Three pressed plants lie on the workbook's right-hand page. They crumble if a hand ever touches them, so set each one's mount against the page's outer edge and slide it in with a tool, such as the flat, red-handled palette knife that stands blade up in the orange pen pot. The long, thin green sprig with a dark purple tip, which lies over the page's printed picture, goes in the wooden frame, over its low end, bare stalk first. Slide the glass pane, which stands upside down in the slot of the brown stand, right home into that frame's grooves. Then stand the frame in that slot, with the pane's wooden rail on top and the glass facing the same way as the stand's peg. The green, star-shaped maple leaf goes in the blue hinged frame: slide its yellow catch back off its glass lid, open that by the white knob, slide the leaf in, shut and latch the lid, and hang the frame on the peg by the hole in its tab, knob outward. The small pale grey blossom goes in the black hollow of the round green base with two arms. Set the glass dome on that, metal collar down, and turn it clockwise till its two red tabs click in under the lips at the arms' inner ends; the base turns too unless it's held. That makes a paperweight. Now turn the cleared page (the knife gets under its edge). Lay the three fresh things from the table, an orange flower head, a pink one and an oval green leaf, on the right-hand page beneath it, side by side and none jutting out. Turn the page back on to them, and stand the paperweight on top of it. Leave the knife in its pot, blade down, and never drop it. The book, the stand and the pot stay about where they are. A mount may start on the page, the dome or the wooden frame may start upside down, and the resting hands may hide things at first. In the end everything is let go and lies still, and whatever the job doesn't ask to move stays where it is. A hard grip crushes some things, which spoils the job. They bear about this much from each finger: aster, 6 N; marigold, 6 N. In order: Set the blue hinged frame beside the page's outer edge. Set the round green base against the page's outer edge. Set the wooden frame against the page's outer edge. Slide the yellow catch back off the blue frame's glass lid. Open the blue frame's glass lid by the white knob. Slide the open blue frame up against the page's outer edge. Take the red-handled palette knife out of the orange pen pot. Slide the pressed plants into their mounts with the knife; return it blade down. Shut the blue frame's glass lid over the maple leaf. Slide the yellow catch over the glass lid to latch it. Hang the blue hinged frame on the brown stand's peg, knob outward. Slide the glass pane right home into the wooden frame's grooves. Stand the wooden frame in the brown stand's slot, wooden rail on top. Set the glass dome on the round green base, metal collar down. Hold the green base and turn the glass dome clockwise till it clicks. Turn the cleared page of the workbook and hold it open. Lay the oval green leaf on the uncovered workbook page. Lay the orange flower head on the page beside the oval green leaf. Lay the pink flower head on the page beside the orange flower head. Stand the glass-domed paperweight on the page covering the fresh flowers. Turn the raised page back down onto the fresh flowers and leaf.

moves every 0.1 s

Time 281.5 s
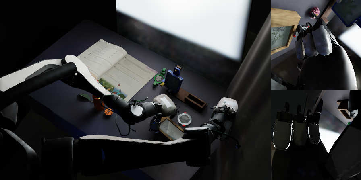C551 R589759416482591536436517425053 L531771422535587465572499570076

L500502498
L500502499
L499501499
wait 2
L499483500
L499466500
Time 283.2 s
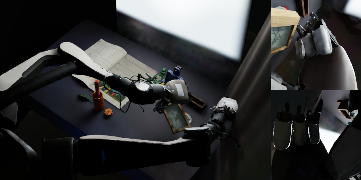C551 R589759416482591536436517425053 L539747428513597478593496537076

L519487511511515499490
L519487511511516499490
L519487511511516499490
L518487511511515499490
L518487511512514498490
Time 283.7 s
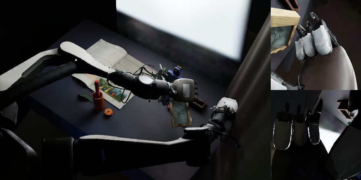C551 R589759416482591536436517425053 L546744433508600496599492509076

L518488510512514497490
L518487511513515497490
L517488511513515497490
L517489511512514497490
L517490512513514496490
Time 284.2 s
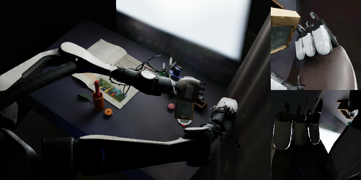C551 R589759416482591536436517425053 L553741438512598514598490483076

L517490511512513495490
L517490512514514495490
L517489513515513495490
L517489513515512494490
L517490512513511493490
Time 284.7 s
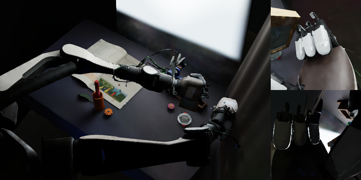C551 R589759416482591536436517425053 L562737444527589537589492455076

L516492510510510494490
L517491511514511494490
L519488512517510493490
L518489511515508494490
L515491509512507495490
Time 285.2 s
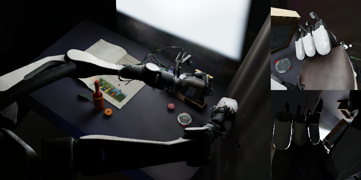C551 R589759416482591536436517425053 L569734450541576551580496440076

L513491507511506496490
L508493504506503498490
L505497501503501498490
L503500500502501498490
L503504499502501499490
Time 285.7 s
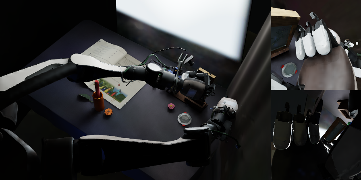C551 R589759416482591536436517425053 L572735451546569555577500436076

L502504500
L502502501502501498490
L503500501
L502498501
L502496501
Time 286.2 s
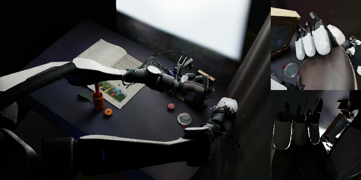C551 R589759416482591536436517425053 L572738451547568556576501435076

L502493500
L502493500
L502493501
L502493502
L502494501
L502495500
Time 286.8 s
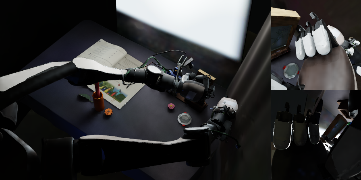C551 R589759416482591536436517425053 L572737451547568556576501435076

L501497500
hold
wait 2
L499503503
L498504505
L498506507
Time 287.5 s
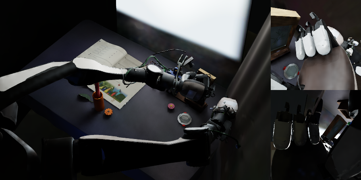C551 R589759416482591536436517425053 L572737452548567556576500435076

L497508507
L497508506
L497508505
L498506503
L499505501
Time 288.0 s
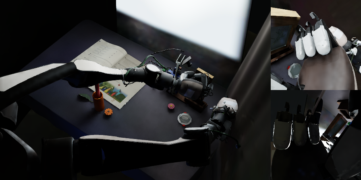C551 R589759416482591536436517425054 L571739455548567557576500435076

L499503500
L500502499
L500503499
L500503499
L499502499
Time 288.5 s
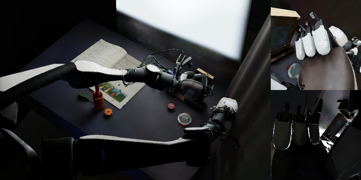C551 R589759416482591536436517425054 L572739455548567556576500435076

hold
hold
hold
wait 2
L500500499
L500501496
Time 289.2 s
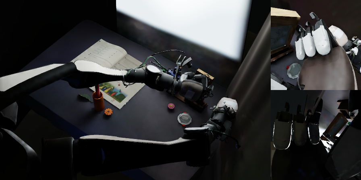C551 R589759416482591536436517425054 L572740454548567557576501435076

L501501494499500499490
L501501493498500498490
L500501495
L500501497
hold
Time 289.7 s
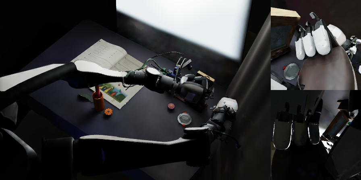C551 R589759416482591536436517425054 L572740451549567555576498435076

hold
hold
L499503499
L499506499
L499506500
L499507499
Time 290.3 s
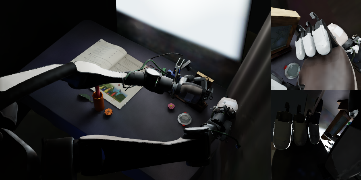C551 R589759416482591536436517425054 L571742452549568555576498435076

L499506499
L499506499
L499509498
L498510499
L499508498
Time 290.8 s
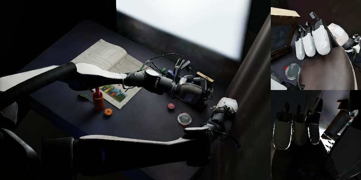C551 R589759416482591536436517425054 L571742452550567556576497435076

L499510497
L498512497
L498513496
L498514495
L498512497
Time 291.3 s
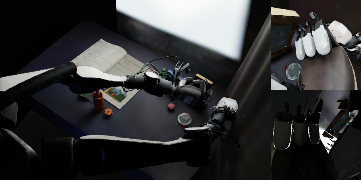C551 R589759416482591536436517425054 L571745452550567556576497435076

L498510498
L499507498
L499505498
L499504498
L499504498
L499504500
L499504500
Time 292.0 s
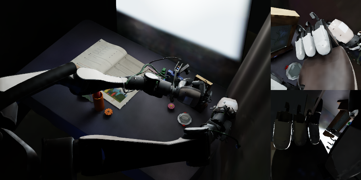C551 R589759416482591536436517425054 L571746451550566556576497435076

L499504499
L499503498
L499503499
L499503501
L499503501
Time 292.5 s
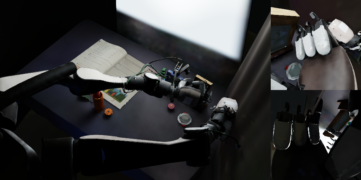C551 R589759416482591536436517425054 L571746451550566556576498435076

L500502498
L499502498
L499502500
L499502501
hold
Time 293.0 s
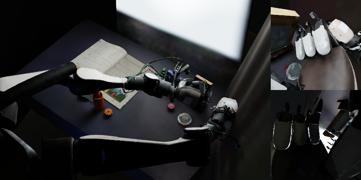C551 R589759416482591536436517425054 L571746451550566556576498435076

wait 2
L500500500
L500498500
L500496501500499500506
L500493503
L501493503500500500518
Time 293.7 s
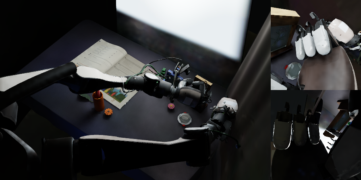C551 R589759416482591536436517425054 L571747451549567556576498435076

L501492504500500500518
L494482495502500499509
L487471485502500498507
L488474487500501498505
L481472496500501500500
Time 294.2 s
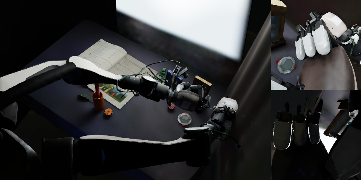C551 R589759416482591536436517425054 L567744443549569554575499434082

L473471501501501501500
R492497499495498502506 L467477517501500502476
R485494498490496503506 L468484527501501503476
R482491499489495504505 L471487531502501503485
R482490500491494504507 L471487534503501503484
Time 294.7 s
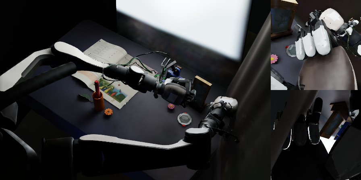C551 R584758415479595522440505420055 L552741449543575551575503434062

R483490500492493505506 L470486533503502503488
R484491499491492504506 L470485531503503502493
R490494499495495503505 L482486522503502500500
R489494501497494503507 L481488523503501501488
R489495499494491501506 L476489525501502503488
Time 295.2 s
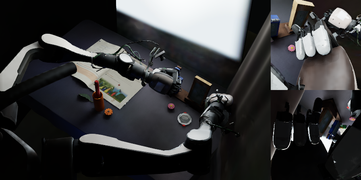C551 R578755415473596507451493413058 L540740460538578550573508432047

R486495499493489502506 L472488525501504503492
R491496501496493502505 L482488521503502501500
R491497503498492503505 L481494523503501502500
R489498503497489503500 L478501523501502503500
R487498504497488504500 L476504523500503504500
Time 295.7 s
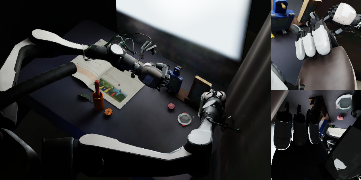C551 R573754415471596493467484407059 L529740467535580548569512429042

R488498506498489504506 L481514520500502504493
R489499507498488502506 L486524518502502504493
R488500508498488502505 L490530514501502505500
R491500506499492501505 L496517508500501503500
R492500506499492501506 L499516503500502502495
